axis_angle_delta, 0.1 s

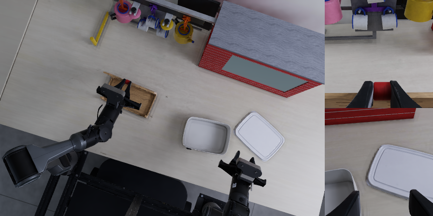R 234 -320 178, 77 -6 -64, -8 -100 -1, 48. L 342 163 180, 91 -4 -42, -5 -100 0, 18. Camera 180 -35 1232, 12 4 -99, 34 -94 0

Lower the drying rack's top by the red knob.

right position: 0.0 0.0 0.0; gripper: 4.7
left position: -4.3 0.3 -1.3; rotation: 0.03 1.00 0.05 2.7; gripper: 1.2
